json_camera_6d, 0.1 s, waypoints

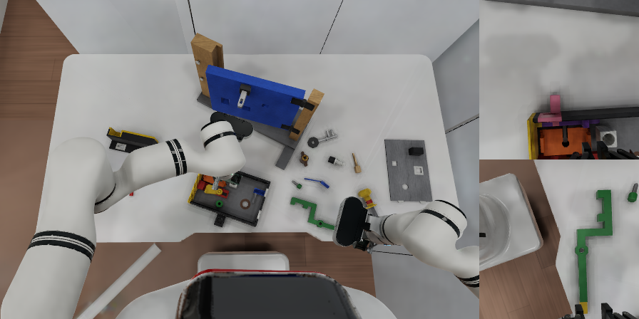R 293 184 769, -1 25 97, 29 -93 24, 25. L -41 53 828, -3 25 97, 94 33 -6, 11. Camera 872, 1 -25 -97
{"right": {"position": [0.293, 0.184, 0.769], "rotation": [-0.956, -0.287, 0.066, 0.295, -0.925, 0.239], "gripper": 0.025}, "left": {"position": [-0.041, 0.053, 0.828], "rotation": [0.330, -0.913, 0.240, 0.944, 0.326, -0.056], "gripper": 0.011}}

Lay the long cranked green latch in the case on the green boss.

{"right": {"position": [0.292, 0.182, 0.769], "rotation": [-0.955, -0.289, 0.060, 0.295, -0.926, 0.235], "gripper": 0.025}, "left": {"position": [-0.041, 0.053, 0.828], "rotation": [0.329, -0.913, 0.240, 0.944, 0.325, -0.058], "gripper": 0.010}}
